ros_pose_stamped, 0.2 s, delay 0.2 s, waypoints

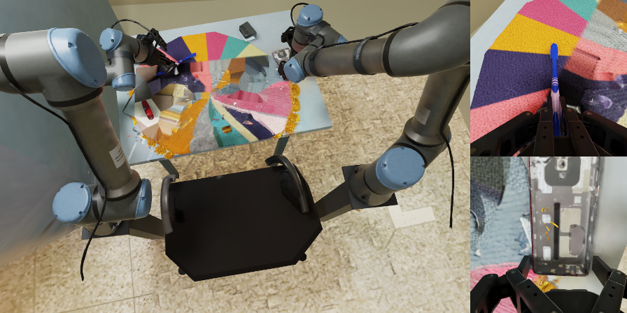R 500 -287 2, 0 0 -100, 26 -96 0, 88. L 599 215 19, 28 -50 -82, -88 -48 0, 12. Camera -194 22 990, 34 -2 -94, -11 -99 -1
right_pose: {position: {x: 0.5003, y: -0.2866, z: 0.0022}, orientation: {x: 0.991, y: 0.133, z: -0.001, w: 0.002}}
right_gripper: {position: 0.0876}
left_pose: {position: {x: 0.5991, y: 0.2155, z: 0.0189}, orientation: {x: 0.820, y: -0.487, z: 0.259, w: 0.153}}
left_gripper: {position: 0.0116}

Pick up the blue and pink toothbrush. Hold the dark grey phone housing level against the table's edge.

right_pose: {position: {x: 0.5006, y: -0.2875, z: 0.0025}, orientation: {x: 0.992, y: 0.128, z: 0.000, w: 0.003}}
right_gripper: {position: 0.0657}
left_pose: {position: {x: 0.5990, y: 0.2150, z: 0.0190}, orientation: {x: 0.821, y: -0.486, z: 0.259, w: 0.153}}
left_gripper: {position: 0.0005}
